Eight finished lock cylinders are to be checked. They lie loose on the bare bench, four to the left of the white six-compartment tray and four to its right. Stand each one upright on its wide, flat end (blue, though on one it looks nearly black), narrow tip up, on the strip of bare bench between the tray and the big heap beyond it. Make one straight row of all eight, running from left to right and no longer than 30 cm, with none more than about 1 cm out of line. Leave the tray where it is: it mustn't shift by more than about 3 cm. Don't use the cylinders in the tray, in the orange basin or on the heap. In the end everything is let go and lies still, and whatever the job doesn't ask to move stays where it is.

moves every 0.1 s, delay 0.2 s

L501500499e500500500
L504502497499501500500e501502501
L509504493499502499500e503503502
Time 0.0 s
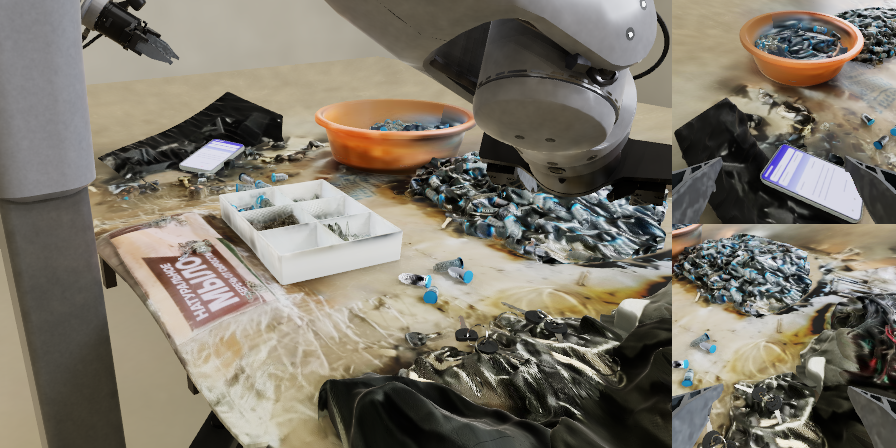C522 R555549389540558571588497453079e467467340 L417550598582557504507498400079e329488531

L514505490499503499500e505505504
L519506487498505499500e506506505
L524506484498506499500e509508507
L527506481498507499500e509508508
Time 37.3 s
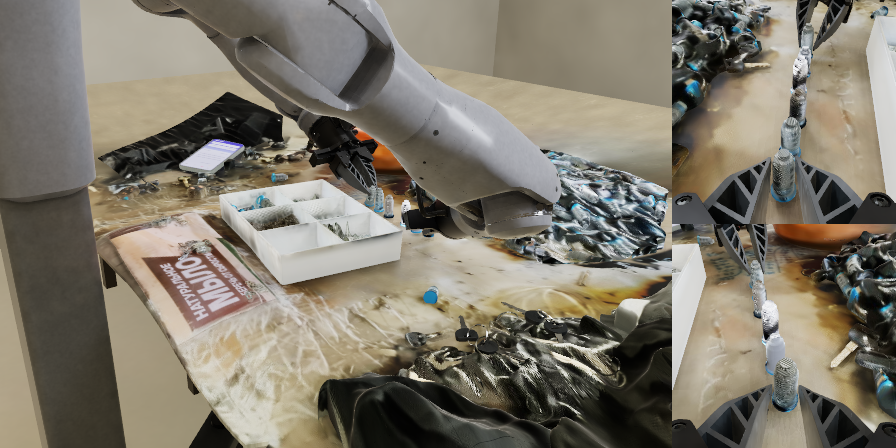C522 R536595483478552583596500526016e495516403 L517594517553558438423501436015e434506525

L494506503
L493505504
L492505505
L492505504
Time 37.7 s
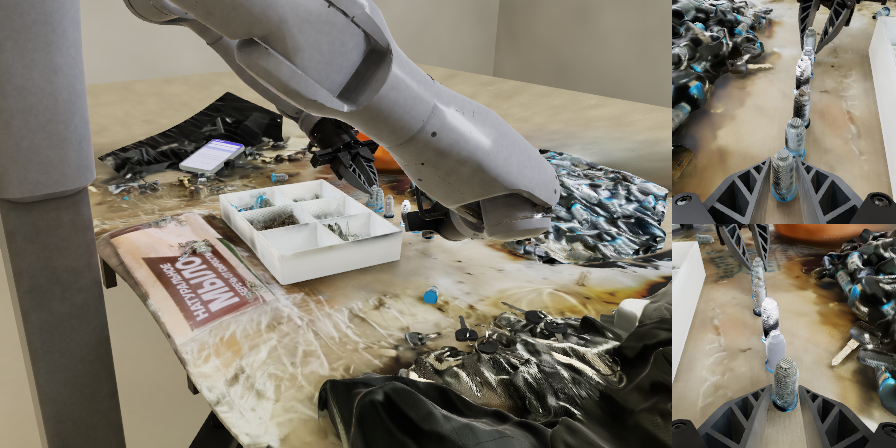C522 R536596483478552583596500526016e494516404 L517595518553558438423501436016e433509524

L494504503
R500500500500500500514 L495503503500500502514
R500500500500500500511 L495503502500500502513
R500500500500500500506 L497502502500500501508
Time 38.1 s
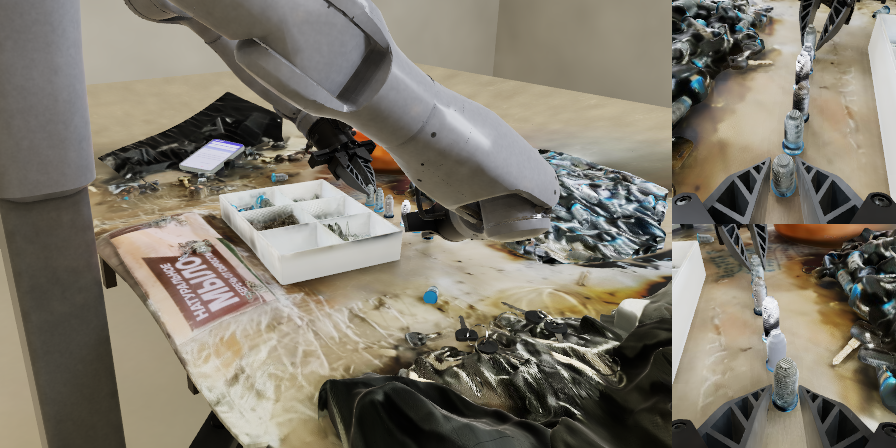C522 R536596483477552583597500526021e494516404 L516595519553558438424500435020e432508525

hold
hold
hold
hold
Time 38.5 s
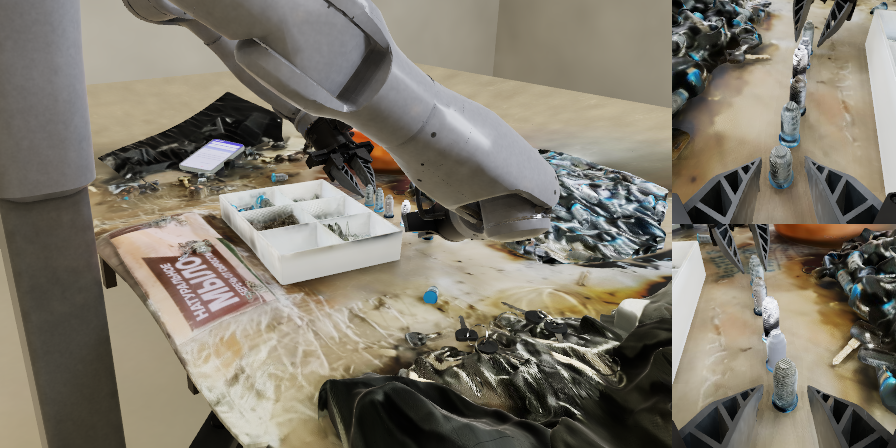C522 R536596483477552583597500526028e494516403 L515596519552559438424500435028e432508525

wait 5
R501495496 L500498501
R502491493 L499497502
R504486484498501499500 L497491505
R503483478496502499500 L494487508e505470516
R502485475492503498500 L493486510502499500500
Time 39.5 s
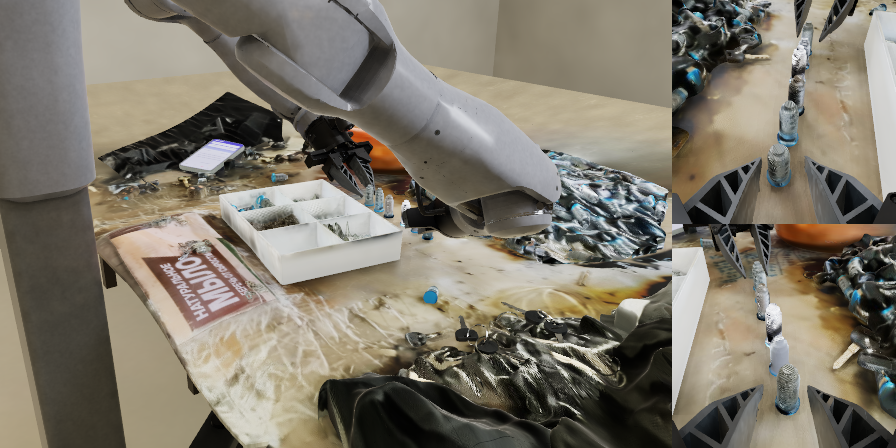C522 R536593482478552583597500526028e495513397 L514595519552558438424499435028e433505527

R502488476489504497500 L492488510
R500488477485505496500 L491489508502498502500
R500489476482506495500 L493491508503496502500
R499488475480507496500 L492491507503495503500
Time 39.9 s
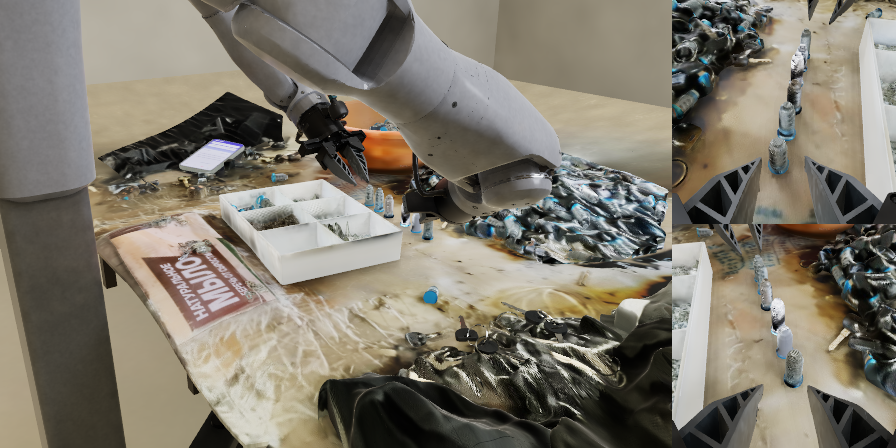C522 R536588472486568572598501518028e497504381 L511590523554561441426500433028e434492532

R499489475478508496500 L491492508503494504500
R499490476477508496500 L490492509504493504500
R498491478477508497500 L490492509505493505500
R498492479477509498500 L489493509506491506500
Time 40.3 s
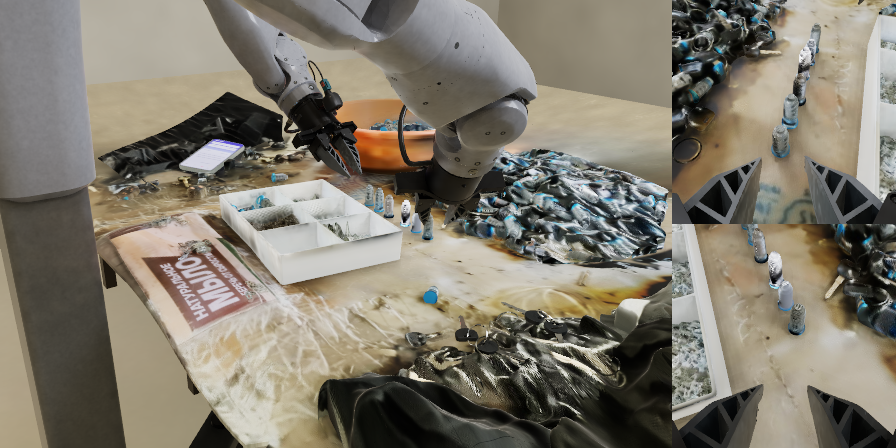C522 R535586462496588547600501506028e497496374 L508588527556566450433500426028e435480534

R498493479476509499500 L489493509506490507500
R498495485481507500500 L486493510506488509500e499467500
R499495492487504500500 L486492512507486510500e498467499
R499498493490503500500 L485491512506483511500
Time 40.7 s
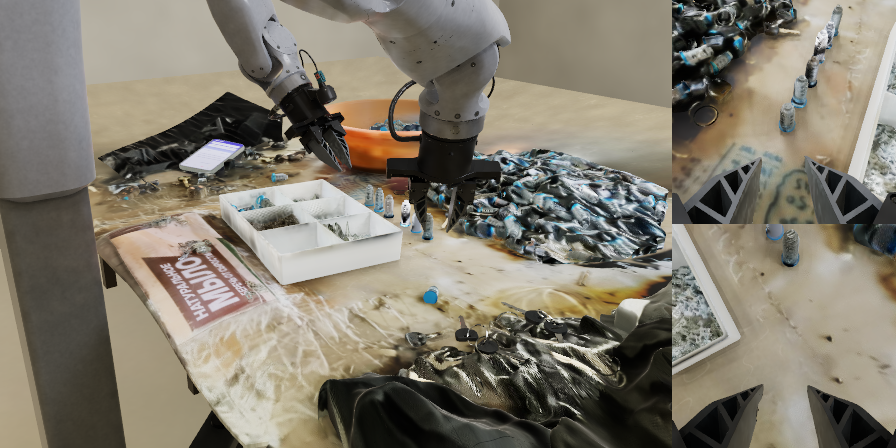C522 R534584454501598520600501494028e499494375 L503587531555575463445500417028e436470533

R500498495492503500500 L484491512506481513500
R500499495493502500500e508486511 L482492513506481515500
R501498495494502500500 L483493513506481515500
R504497494493502499500 L485494512504481514500
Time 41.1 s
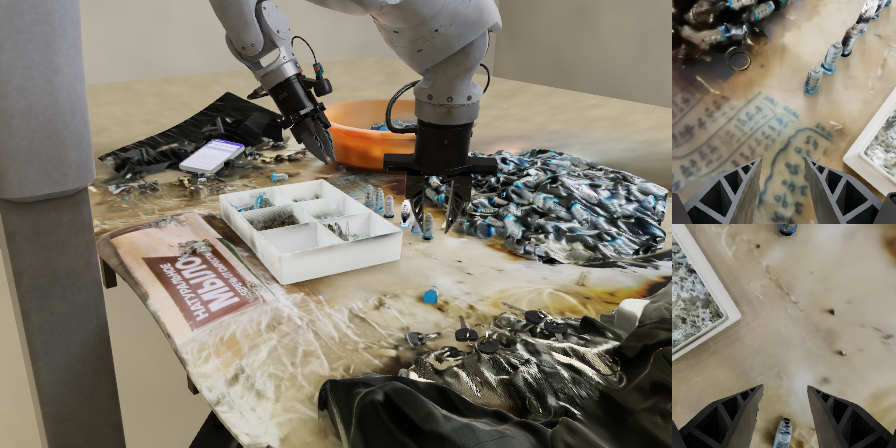C522 R532584451499600508599501489028e502491380 L495585537546588485470499405028e436458532

R505496493492502499500 L485495511503482514500
R504496492491502499500 L485496512502482514500
R504496492490503500500 L486496512501482514500e499498501
R504496490488504500500e509467538 L487497514500483514500e498502503
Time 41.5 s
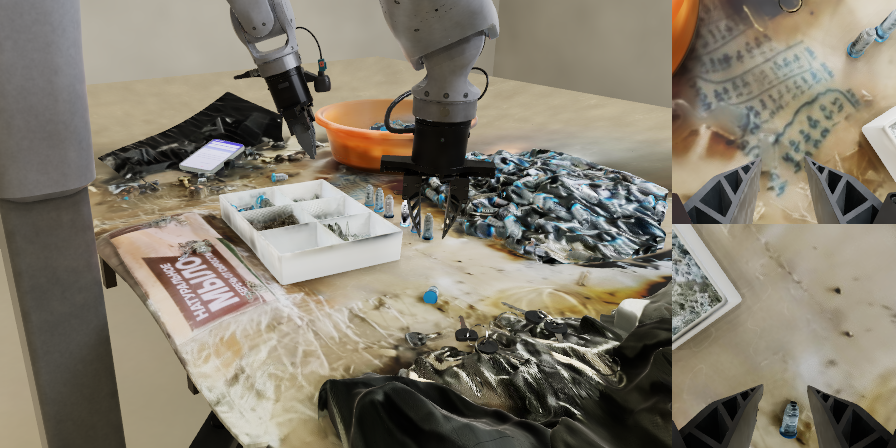C522 R531584447497600496599502484028e506480389 L487584542524597500502500400028e436453529

R505496489486504500500 L488498513498482513500
R505496486484503500500 L485502514497482513500
R503498485484504502500 L484503515497483513500
R503501483483504502500 L482506518497484512500
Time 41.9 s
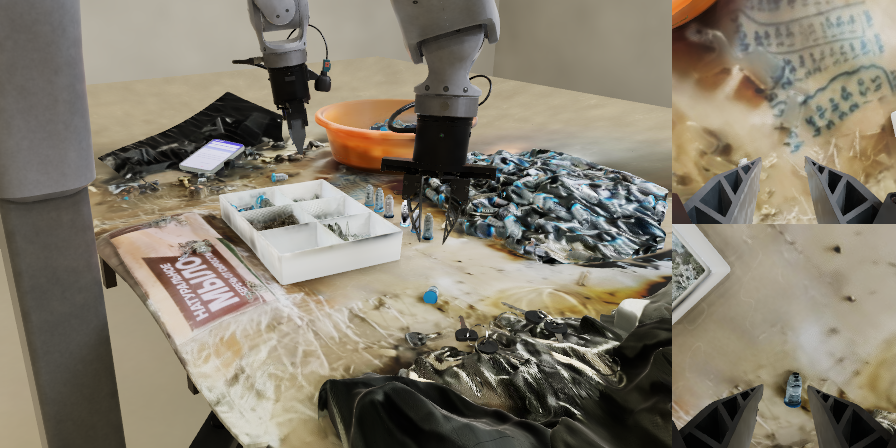C522 R530584442492597477597502476028e507471405 L480584547503600500528499404028e436456530

R503503482484505502500e492493556 L481509518497486510500
R502508484489502501500 L485512514499492506500
R505512486493499499500 L491514510500498502500e494514511
R500510491497500500500 L496509504e494508509
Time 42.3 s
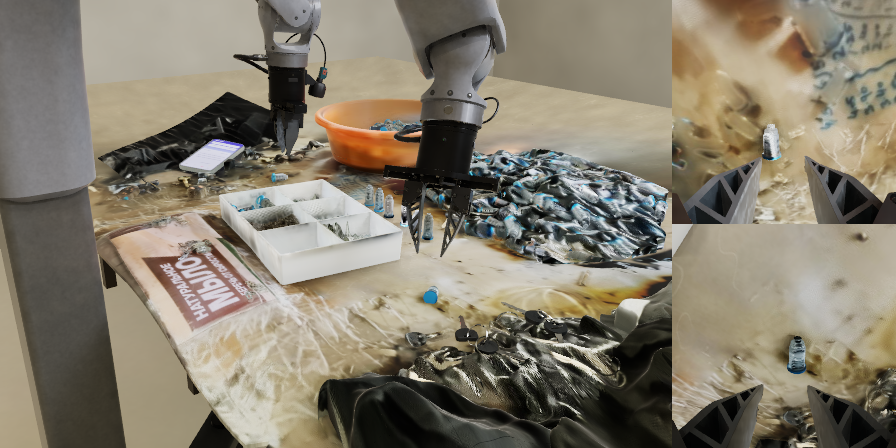C522 R531586436487592462595501470028e506468419 L474587552492600496543500410028e436461532

R499504495e498501507 L499503501
Re498498506
R502499499
hold
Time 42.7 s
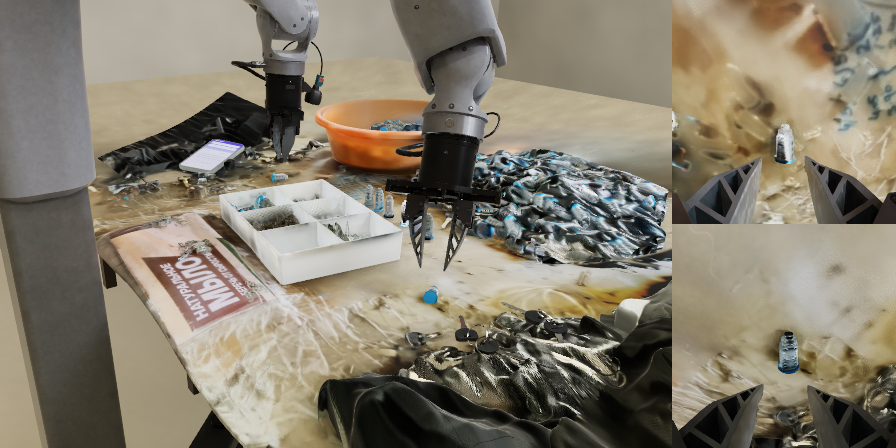C522 R530589434487591460595500470028e505470423 L473589553492600496543499410028e435464534

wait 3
R501507499 L501507500501498500500
R501514500500499500500 L502514499501496500500
R499518500 L500518497500497500500
R498517500e494511519 L500518498e497517506
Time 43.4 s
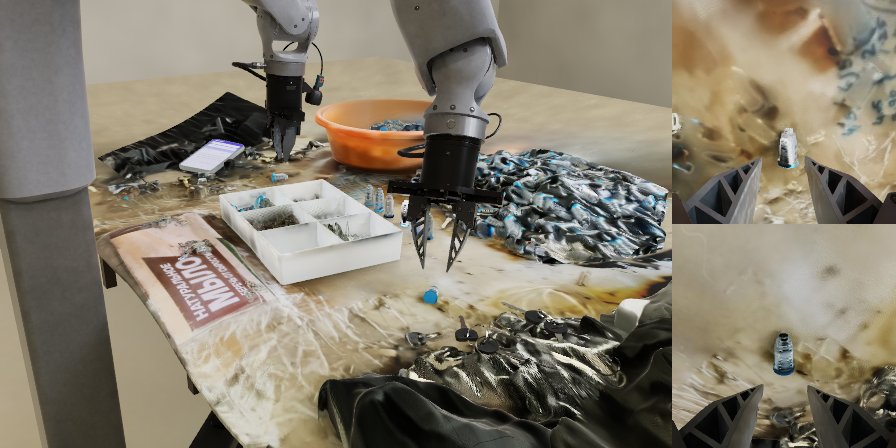C522 R531591434488591460595500470028e505471425 L474591554492600497545500411028e435466534

R499514500e493508522 L500515499e495515507
R502511499498498499500 L500513497
R500508501 L499509498
R498506501 L499506499
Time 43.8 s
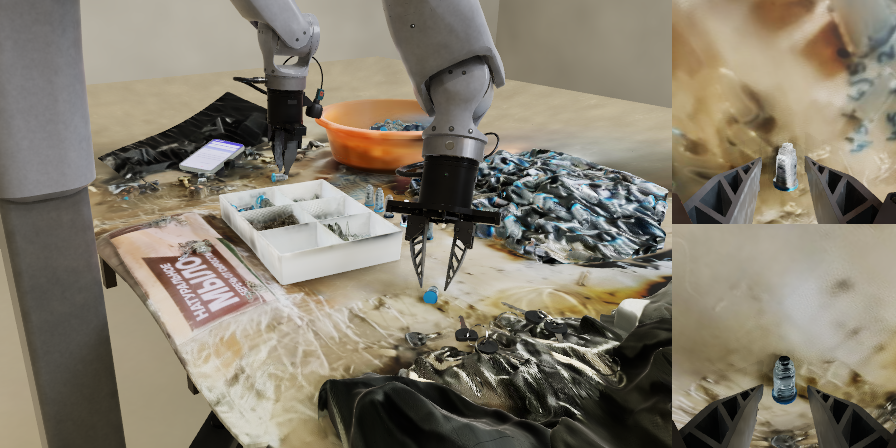C522 R531596433488591460596499471028e504475429 L474597553492600496546500411028e435471535

R499503500500500501472 L500503499500500500473
R500501500500500501472e497500508 L500502499500500500473
R501501500500499500485e497498508 L500501499500500500485
R501501500500499499485 L500501499500500500486
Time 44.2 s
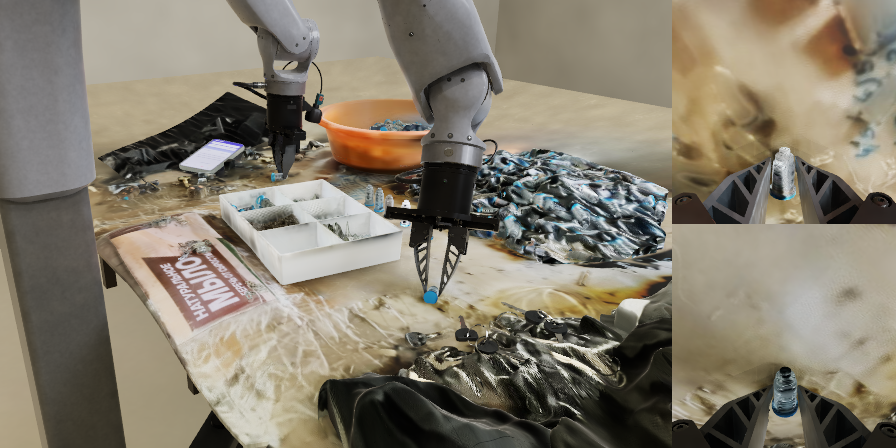C522 R531598434487590460595501470015e503477431 L474598553492600496546500411015e435473535

R500501501500499499485 L500501499500500500486
hold
hold
hold
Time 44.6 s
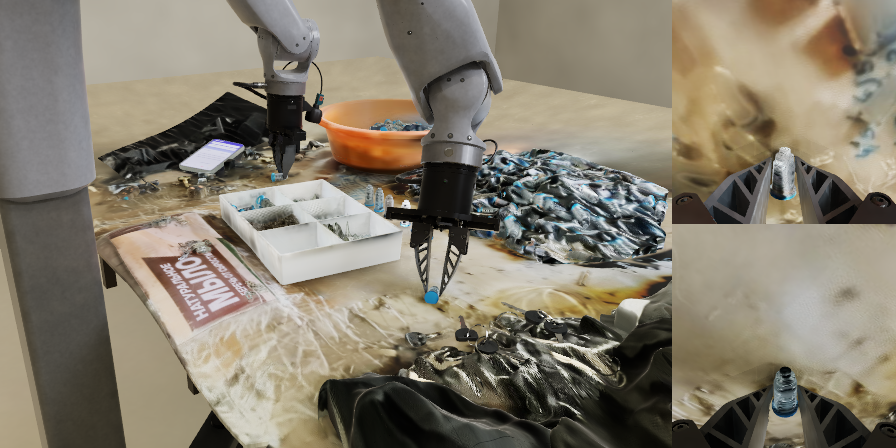C522 R531598433488590459596499471015e502476432 L474598553492600497546501411015e435472535

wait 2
R500490503501500500506 L502491497500500500506
R501480506 L504481496
R505473517512499497500 L516472492503507492500
R508472525523497493500e503449476 L525470487506515485500e489461504
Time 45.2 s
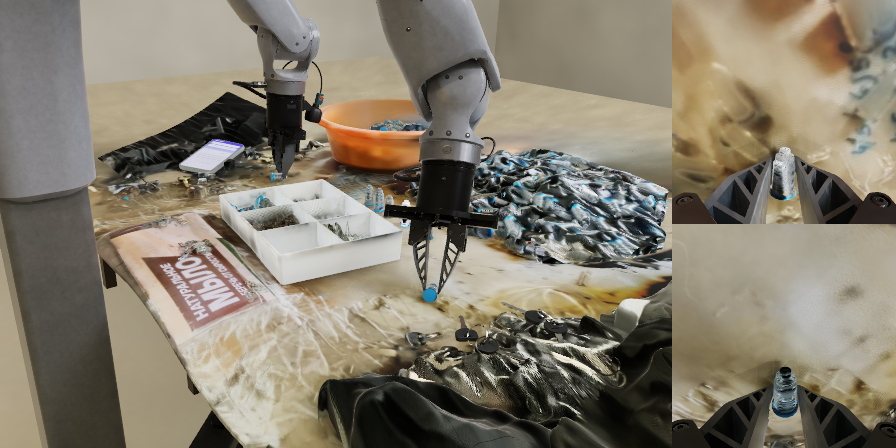C522 R531595435488591459596500472015e503471430 L474595552492600496547501411015e434469535

R507476528532497492500e504451460 L525476481506520480500e485466507
R508481527535497491500 L525482480505521477500
R505487524535498493500 L520489480503521477500
R504491524535497494500 L521491482503522476500
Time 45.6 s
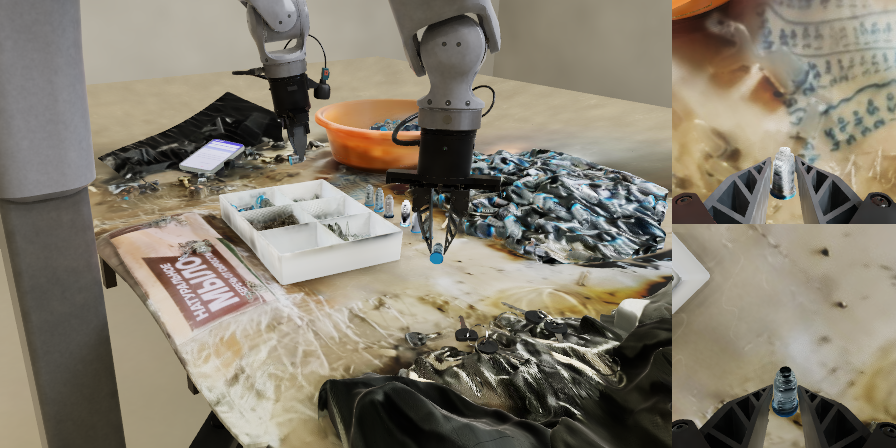C522 R534587447501600500598499478015e504458419 L485587547521598505521500402015e431459537

R504495523534497494500 L519495484501522476500
R504498520533498495500 L519497482498523476500
R504502519532498496500e504535461 L519502483495524475500
R504504517531498497500e503544469 L520504484494524474500e489542516
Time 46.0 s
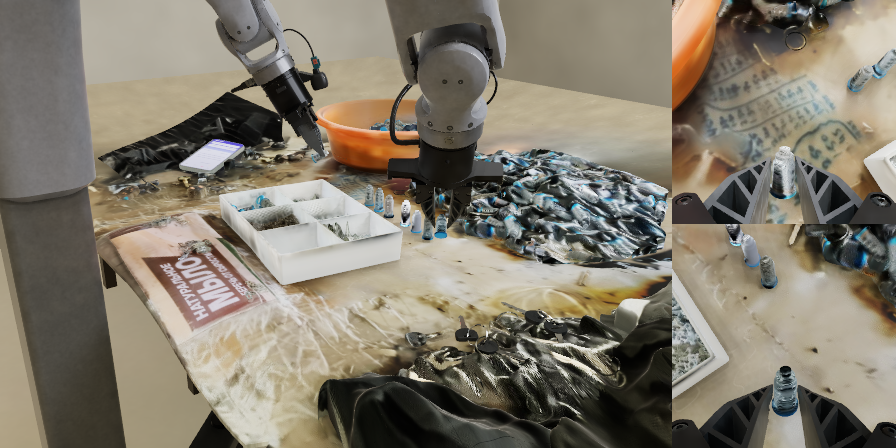C522 R536583459508587549599499485015e506460401 L497583538556583493487500401015e427460540

R504507514528499498500 L518507488493521477500e491549513
R504510512525498498500 L518509488491518481500
R503512513522498498500 L517510490493514485500
R503515512519499498500 L515511492494511488500
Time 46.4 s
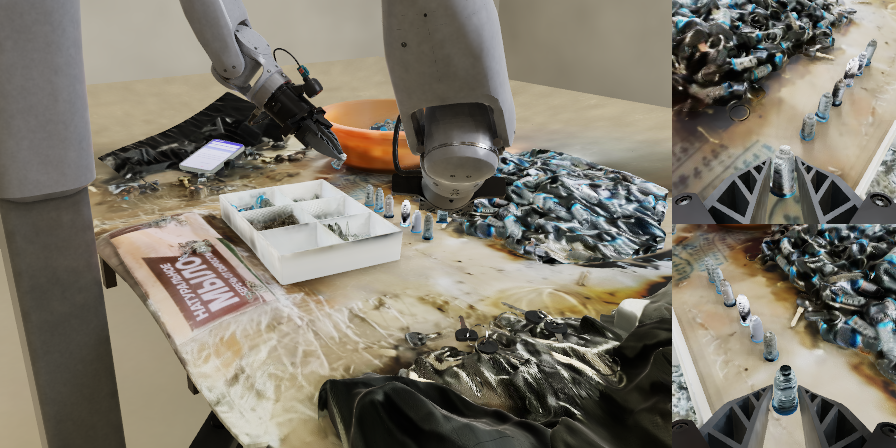C522 R538583468509558581599500490015e507476393 L505583531573557463455500411015e424476544

R500518513514498499500 L514514491495508492500
R500521514511498500500 L514516493497505495500
R499521512506499500500 L510516493499503497500
R498523508 L507516496
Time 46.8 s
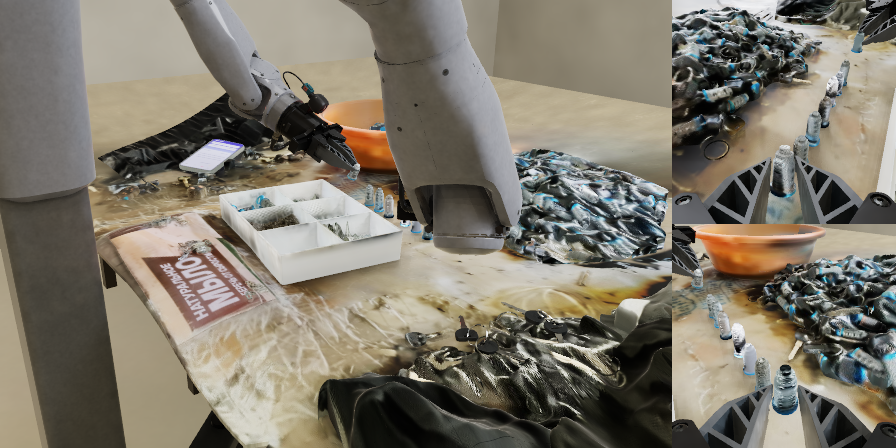C522 R541587474508537593600500492015e505494395 L511588527574545450444500417015e424493541

R498513505e494515501 L503510498
R498505503e497506496 L501504500
L500499501
R502500498
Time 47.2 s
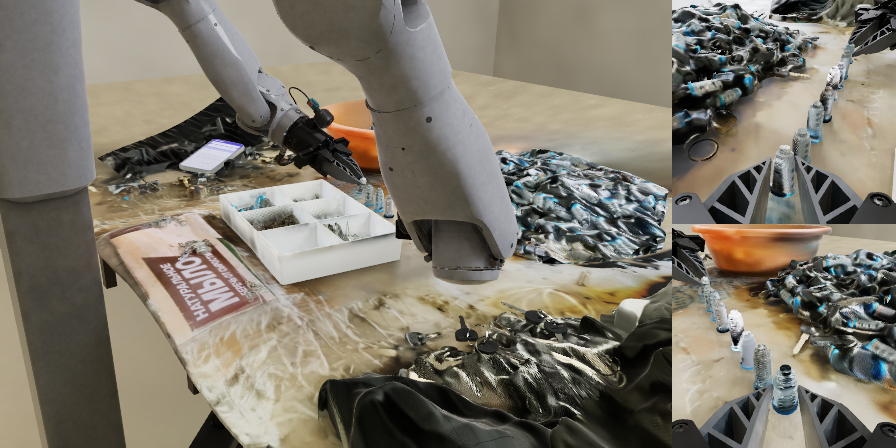C522 R540593477507535593600500493015e502502398 L513592526574544449443501418015e425500538

hold
L501499502
hold
hold
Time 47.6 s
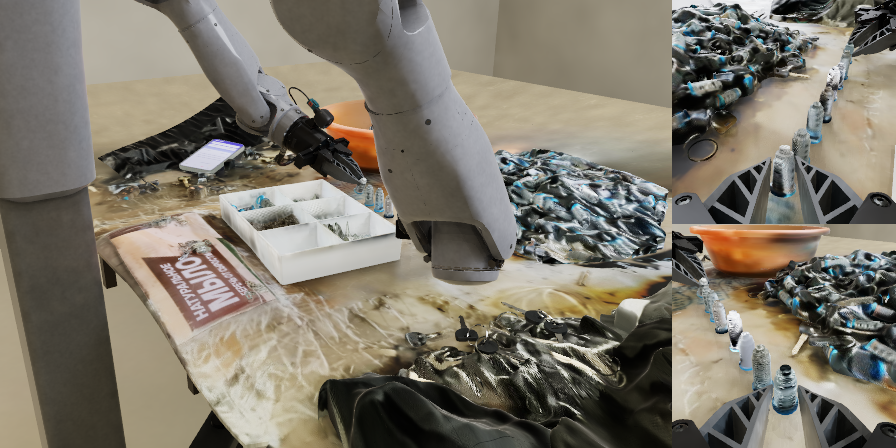C522 R540593476507536593600500492015e502503397 L513592526574544449443500418015e425500538

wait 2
R500504500500500500508 L500504500500500500508
R499507500 L500509500
R498507501 L499512499
R498505502 L499511498
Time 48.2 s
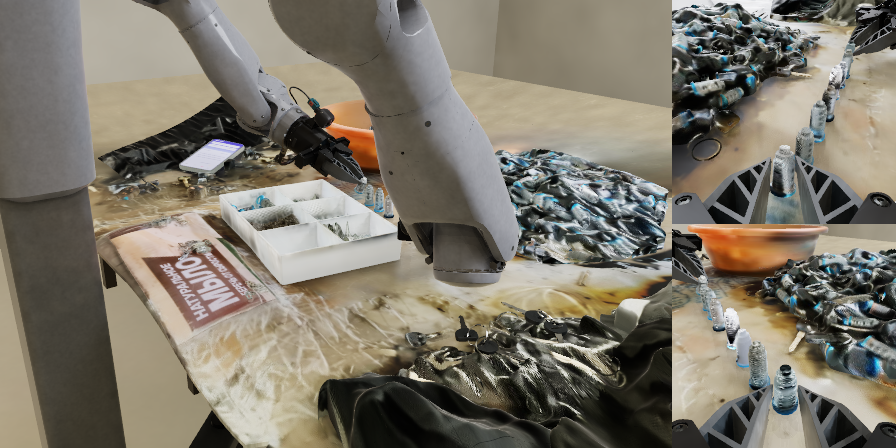C522 R540594475508536593600500492015e501504397 L513593527574544449443501418015e425502537

R499503502 L500508499
R498502502 L499507499
R499501503 L495507499
R499500503e498502495 L492507500
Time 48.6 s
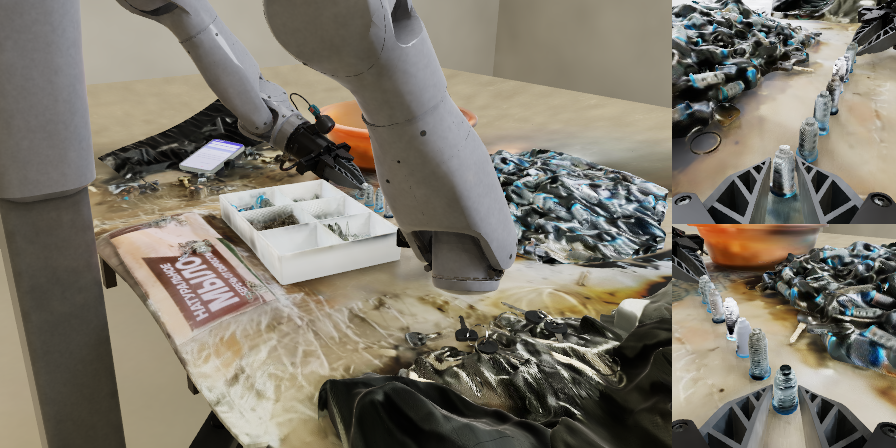C522 R540596475508536593600500492015e500506398 L514595527575543449443502418016e425505535

R498500502e498502494 L491507501
L490507502
L491507501
L491507500
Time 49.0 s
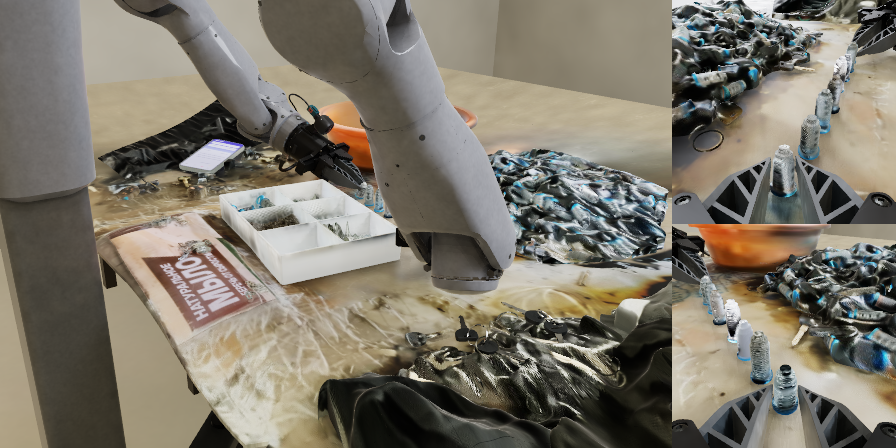C522 R540596476508535593600500492015e500506397 L513595528575542449443502418016e424505535

L493506499
L494506499
L494506498
L494506498
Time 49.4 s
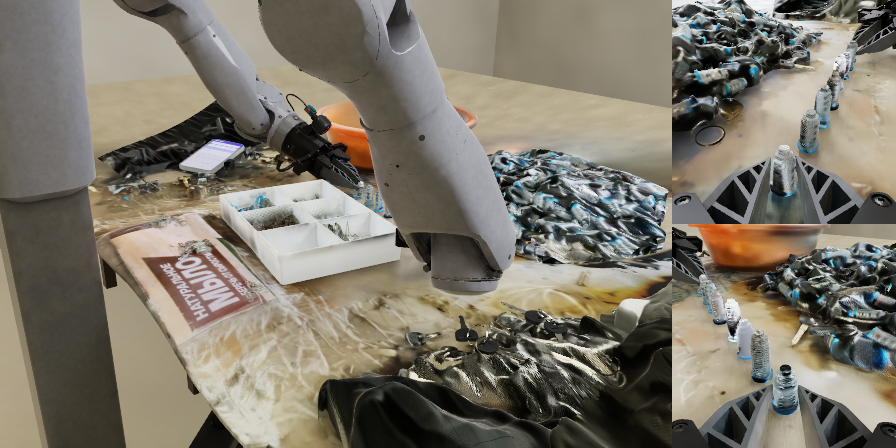C522 R540596476507536593600500492015e500506397 L512595528575542449444502417016e424505536

L495506498
L495506498
L495506498
L495505498
L495505498
L495506499
L494507499
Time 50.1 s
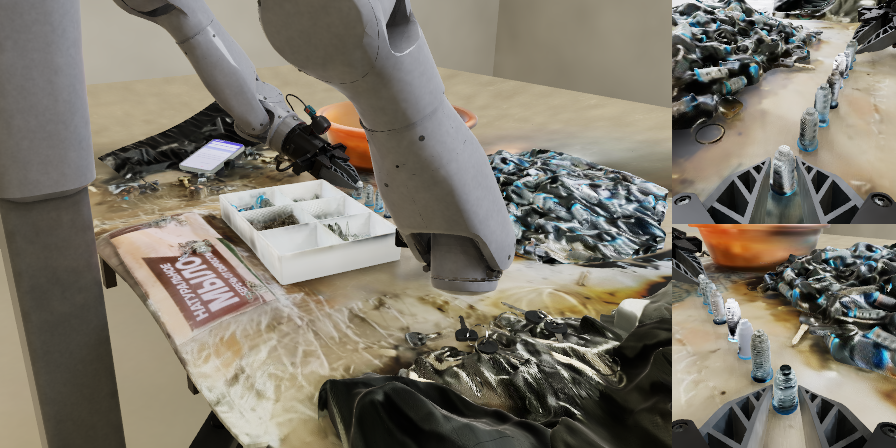C522 R540596476508536593600500492015e500506397 L512596528575543450444501417016e424505536

L494507499
L494506499
L494506499
L495505499
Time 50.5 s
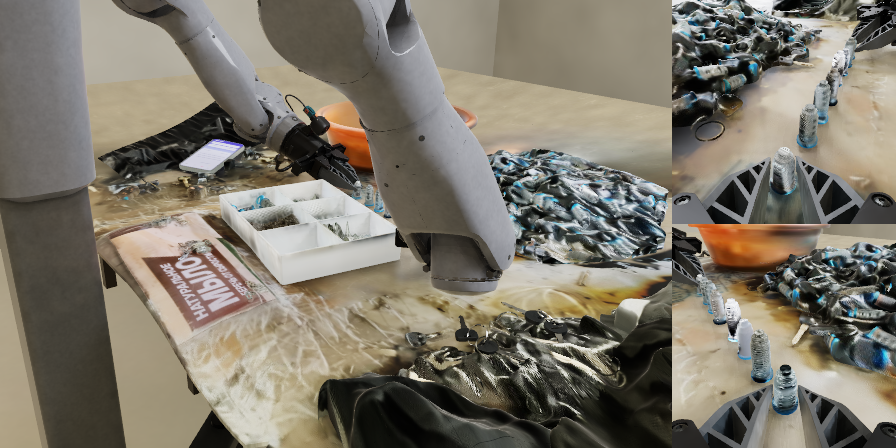C522 R540596476508536593600500492015e500506397 L511596529575543449443502418016e423506536

L495505499
L495505498
L496505498
L496505498
L496505498
L496505498
R501500500499500500514 L496505498499500502514
R501500500499500500512 L496505498499500502512
R501499501500500500507 L499501499500500500508
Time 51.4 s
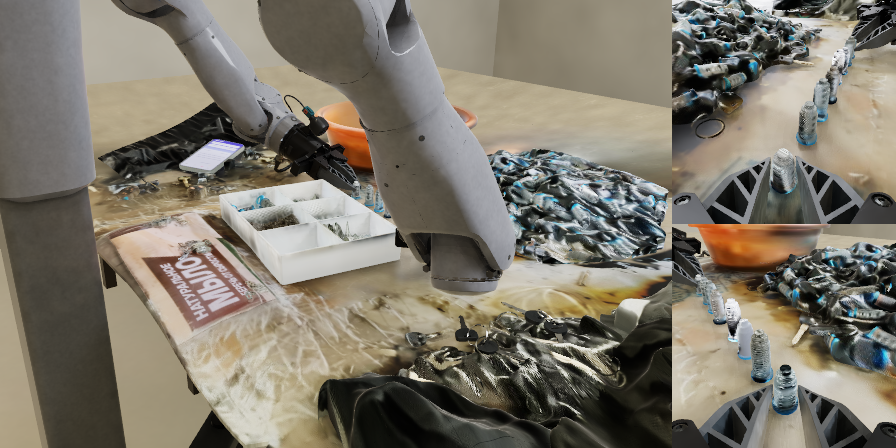C522 R540596476508536593600500492020e500506397 L510597528574544449443500418020e423506536

L501498501
hold
L501499501
hold
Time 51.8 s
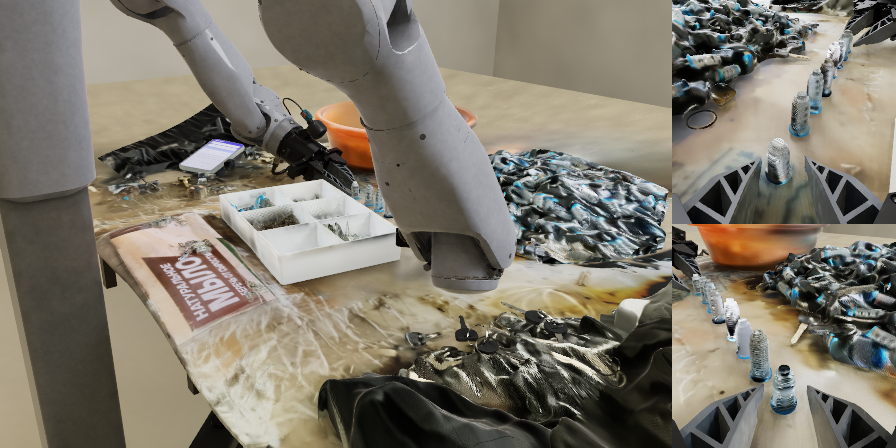C522 R540596476508536593600500492027e500505396 L509598528574544449443500418028e423506536

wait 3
R499493495 L498495502
R499487489 L495490504
R501475481498501500500 L489479509
R501466477495501500500 L486471511501500502500
R503462479492501500500 L485466513502500504500
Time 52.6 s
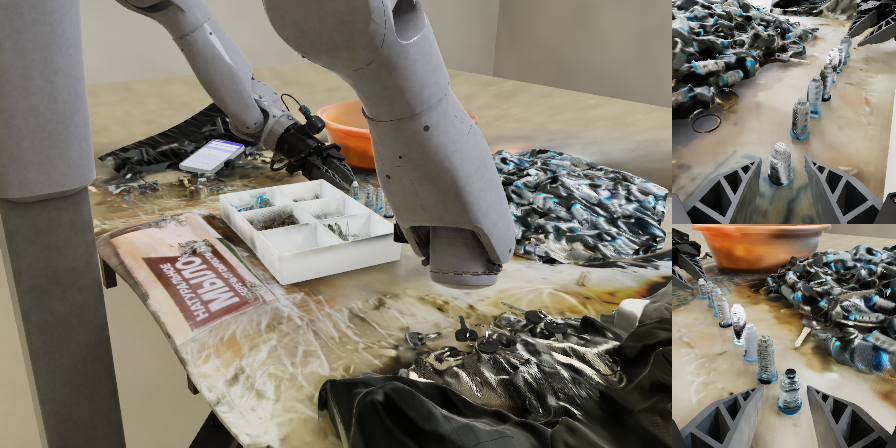C522 R538592473507538592600501492027e502499392 L507594529574544449443500418028e422499540

R505463482490501500500e499456464 L486464512504500505500
R504466485490500500500e495462466 L486467511505500506500
R505467485491501500500 L486469511505501507500e485456513
R503475487493501500500 L487476510504501505500e484469510
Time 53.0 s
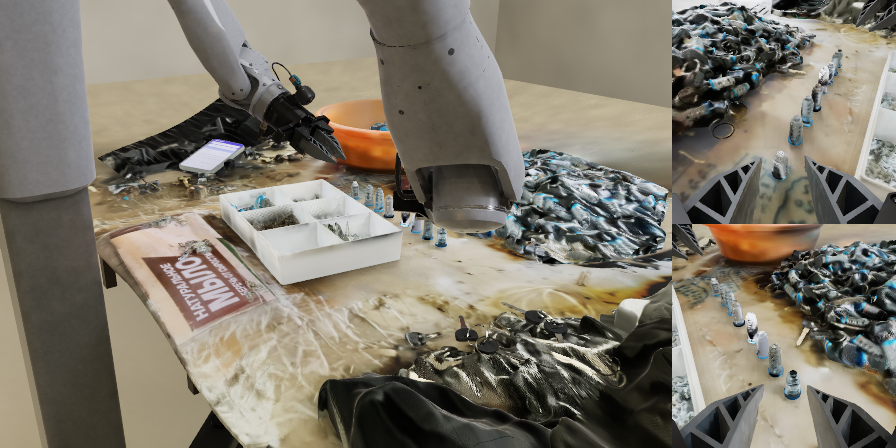C522 R538580465506552585600501493027e503483380 L501581534571551451443500418028e419482547

R503479490497501499500 L492479510502499502500
R502489493 L494491504
R502495497 L497497502
hold
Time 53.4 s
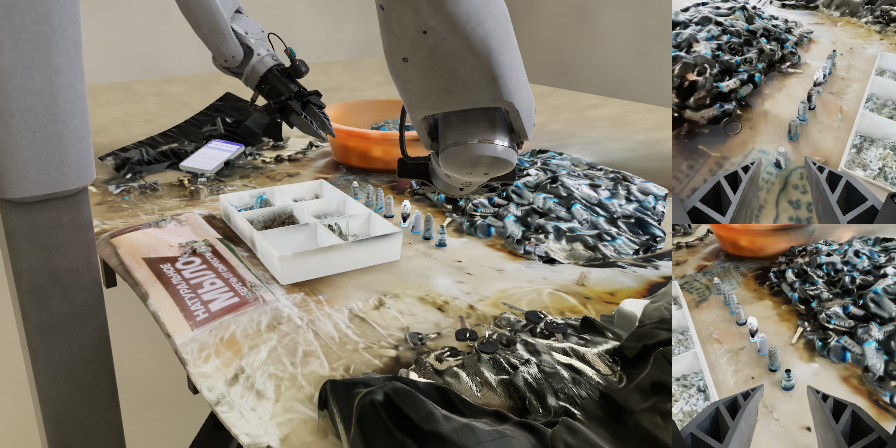C522 R539573461507557582600500492027e501476373 L498574537568557453443500418028e416472550

hold
hold
hold
hold
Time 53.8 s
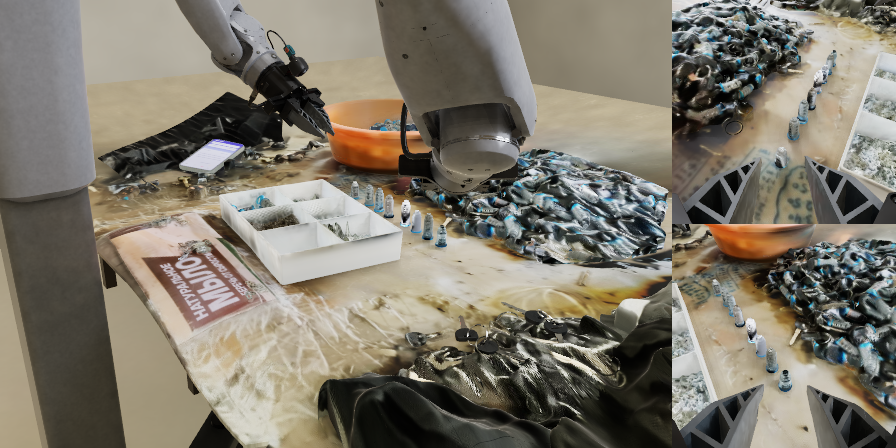C522 R539572461507557582600500492027e501475373 L497574537567557453443500418028e415471550

hold
hold
hold
hold
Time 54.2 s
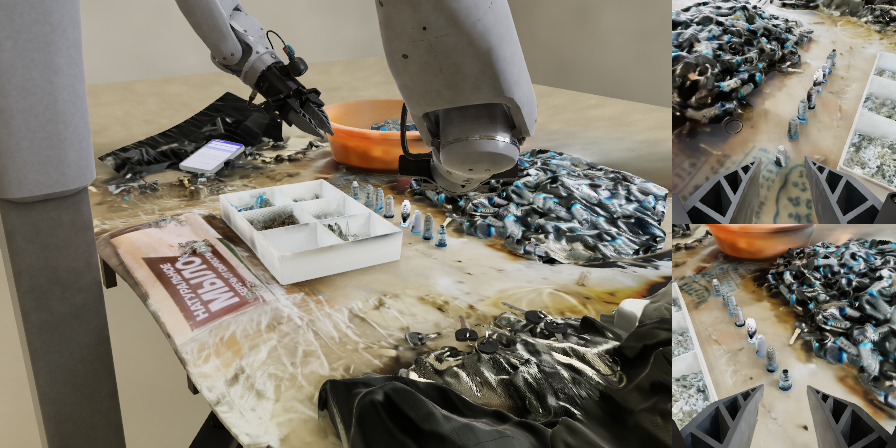C522 R539572461507557582600500492027e501475372 L497574537567557453443500418028e415471550

hold
hold
hold
hold
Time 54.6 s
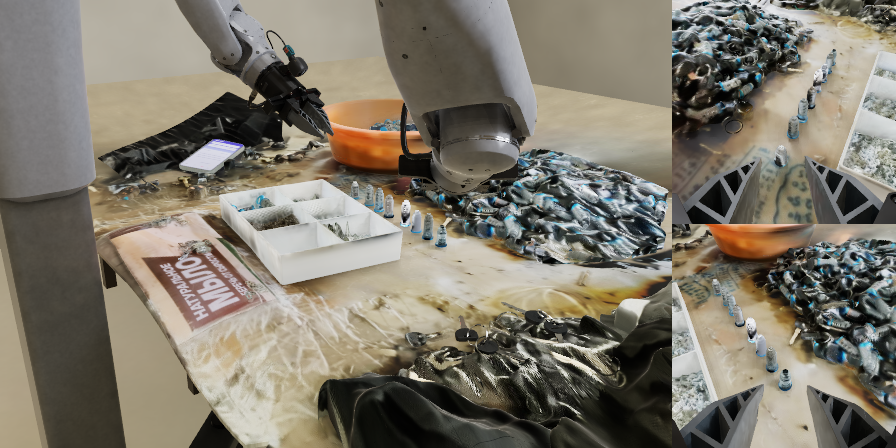C522 R539572461507557582600500492027e501475372 L497574537567557453443500418028e415471550

done
